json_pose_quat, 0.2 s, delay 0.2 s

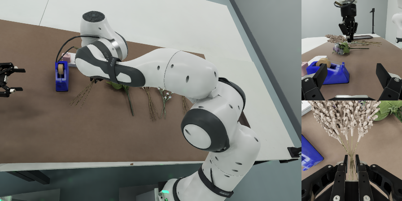R 492 26 125, 1 -1 -100, -47 -88 1, 20. L 455 304 126, 11 -99 1, -99 -11 -8, 88. Camera -36 -5 851, 49 -27 -82, -8 -96 27
{"right": {"position": [0.492, 0.026, 0.125], "rotation": [0.005, 0.971, -0.240, 0.009], "gripper": 0.020}, "left": {"position": [0.455, 0.304, 0.126], "rotation": [0.453, 0.507, -0.491, 0.545], "gripper": 0.088}}

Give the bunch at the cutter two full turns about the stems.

{"right": {"position": [0.482, 0.077, 0.136], "rotation": [-0.021, 0.834, -0.552, 0.017], "gripper": 0.000}, "left": {"rotation": [0.454, 0.507, -0.490, 0.545]}}
